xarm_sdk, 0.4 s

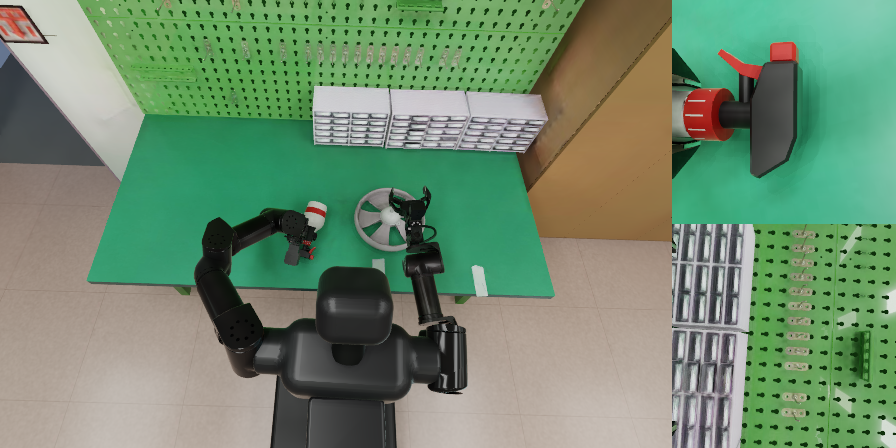R 654 -210 254, 99 10 10, 9 -99 6, 107. L 528 152 40, 34 -14 -93, 23 97 -6, 36. Camera -151 36 1397, 48 1 -88, 5 -100 2
right.set_servo_cartesian([654.2, -210.0, 253.7, 28.5, -83.2, 156.9])
right.set_gripper_position(850)
left.set_servo_cartesian([527.8, 151.6, 40.4, -176.0, 21.2, 167.9])
left.set_gripper_position(287)

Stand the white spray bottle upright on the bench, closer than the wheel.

right.set_servo_cartesian([654.3, -210.1, 253.7, 25.8, -83.3, 159.4])
left.set_servo_cartesian([511.3, 138.4, 66.4, -154.3, 18.5, 194.7])
left.set_gripper_position(0)
